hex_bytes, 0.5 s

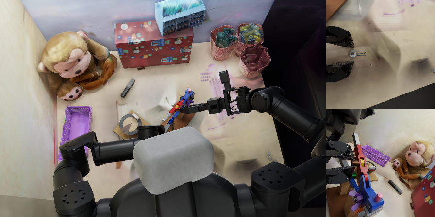R 62 1063 395, -91 41 1, 36 79 49, 13. L 97 1245 241, 49 87 -1, -2 0 -100, 31. Camera 1266, -2 93 35, 100 2 0

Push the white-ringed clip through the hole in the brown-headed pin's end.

800800800800800800FFF7FF7FA8538187FF804FFF
